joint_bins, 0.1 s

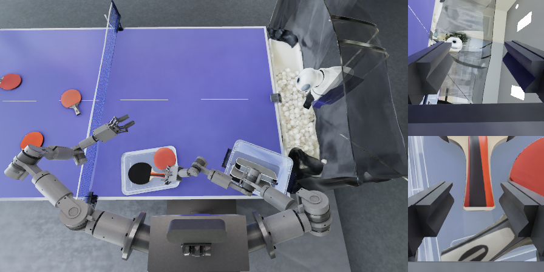R joints 138 -114 -130 -40 39 48 -30, 266 253 41, 7 64 -77, 99 -12 -1, 48. L joints 13 22 63 -86 -68 -88 -111, 542 407 352, 48 -87 8, 14 17 98, 54. Camera 43 -22 1448, 34 0 -94, -1 -100 0

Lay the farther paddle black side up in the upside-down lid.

128 131 130 111 124 142 136 173 128 128 128 128 128 128 128 187
